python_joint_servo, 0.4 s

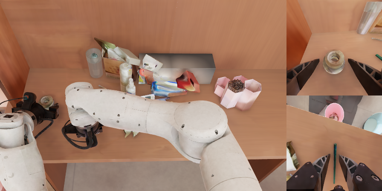R joints -10 -94 -9 -63 -28 -33 67, 449 134 22, 18 4 -98, -27 96 -1, 24. L joints 73 -93 -117 -87 36 38 -46, 566 309 15, 80 -11 -59, -14 -99 -1, 80. Camera 3 -6 849, 59 -5 -81, -3 -100 4
right.servo_j([-0.181, -1.649, -0.163, -1.106, -0.486, -0.568, 1.172])
right.gripper.move(0.024)
left.servo_j([1.269, -1.618, -2.037, -1.525, 0.635, 0.661, -0.799])
left.gripper.move(0.080)

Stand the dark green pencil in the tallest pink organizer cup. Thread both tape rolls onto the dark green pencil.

right.servo_j([-0.197, -1.659, -0.171, -1.082, -0.498, -0.575, 1.155])
right.gripper.move(0.000)
left.servo_j([1.255, -1.620, -2.046, -1.488, 0.623, 0.635, -0.785])
left.gripper.move(0.040)
